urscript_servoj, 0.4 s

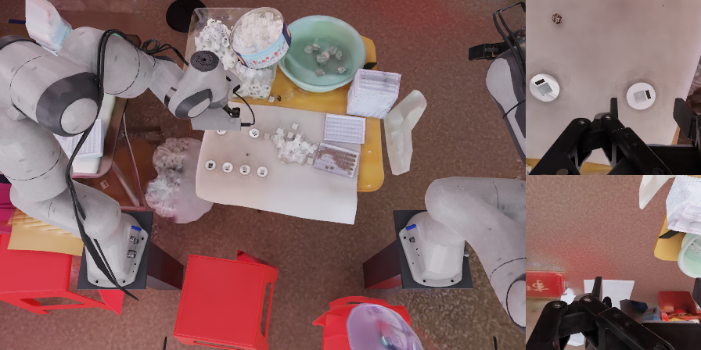R joints -3 -62 -8 -160 -2 127 -10, 352 -524 396, 48 2 -88, -3 100 1, 87. L joints -21 12 -19 -144 9 156 -47, 352 168 52, 1 1 -100, 3 100 1, 58. Camera -265 11 1217, 36 2 -93, 0 -100 -2
servoj([-0.0573, -1.0897, -0.1311, -2.7920, -0.0408, 2.2119, -0.1741]) # right
rq_move(1) # right
servoj([-0.3654, 0.2093, -0.3310, -2.5103, 0.1646, 2.7209, -0.8269]) # left
rq_move(85) # left

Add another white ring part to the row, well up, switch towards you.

servoj([-0.3840, 0.2785, -0.3002, -2.4966, 0.2279, 2.7691, -0.8691]) # left
